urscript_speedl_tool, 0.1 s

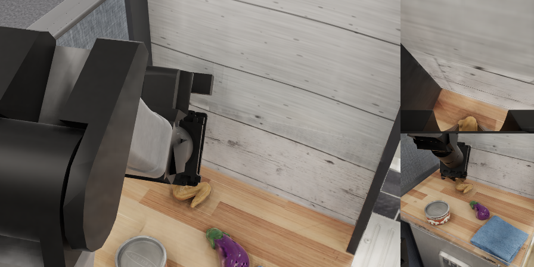R -32 587 498, 13 69 71, 98 0 -18, 26. Camera 612, 0 71 70, 100 0 0

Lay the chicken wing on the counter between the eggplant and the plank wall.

speedl(in_tool([0.112, 0.001, -0.064, 0.01, 0.31, -0.02]), a=5)
rq_move(151)
